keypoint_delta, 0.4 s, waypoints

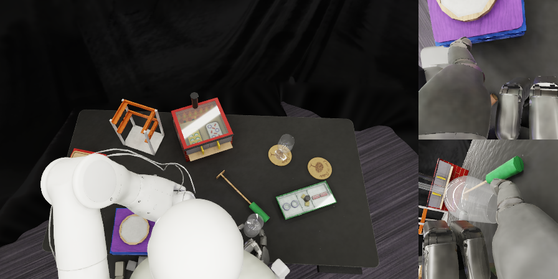R 142 1094 215, 23 5 97, 94 24 -23, 53, tips -54 -67 202, -53 -132 200, -28 -76 99, -8 -78 92, 10 -84 81. L -147 1074 254, -65 76 2, 66 55 51, 95, tips -58 47 200, -61 161 198, -19 77 101, 2 79 94, 20 86 84. Camera 1165, -1 89 46, 100 1 0

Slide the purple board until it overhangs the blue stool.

R508501507542504489460479510i500500500 L499514499
